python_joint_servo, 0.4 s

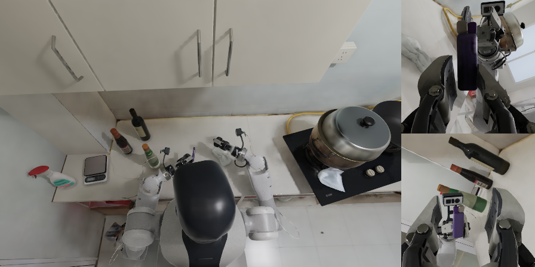R joints -86 -63 89 -118 15 8 48, 438 -86 209, 52 85 11, 42 -14 -90, 51. L joints 107 -75 -85 -129 0 -3 -45, 358 49 175, 53 -85 7, -40 -17 90, 22. Camera -102 -12 1220, 50 0 -86, -3 -100 -2
right.servo_j([-1.504, -1.096, 1.549, -2.068, 0.256, 0.133, 0.843])
right.gripper.move(0.051)
left.servo_j([1.874, -1.313, -1.479, -2.251, 0.004, -0.049, -0.791])
left.gripper.move(0.022)

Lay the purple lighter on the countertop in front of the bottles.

right.servo_j([-1.548, -1.214, 1.452, -2.085, 0.220, 0.171, 0.730])
right.gripper.move(0.050)
left.servo_j([1.764, -1.448, -1.378, -2.146, 0.015, 0.004, -0.710])
left.gripper.move(0.000)
